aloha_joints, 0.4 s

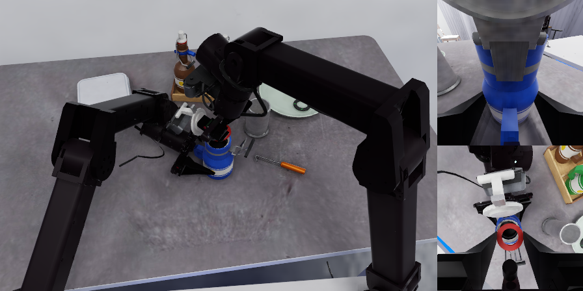R joints 37 114 106 -66 -2 -14, 354 -33 151, 17 21 -96, 78 -63 1, 49. L joints -23 150 116 -68 71 105, 356 -24 33, -45 -84 -30, -88 47 0, 74. Camera -117 14 717, 60 -6 -80, -10 -100 0
[-0.404, 2.613, 2.022, -1.194, 1.237, 1.825, 0.84, 0.651, 1.997, 1.857, -1.144, -0.041, -0.246, 0.56]

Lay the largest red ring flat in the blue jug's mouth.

[-0.404, 2.613, 2.022, -1.194, 1.237, 1.825, 0.37, 0.651, 2.009, 1.845, -1.134, -0.045, -0.249, 0.48]
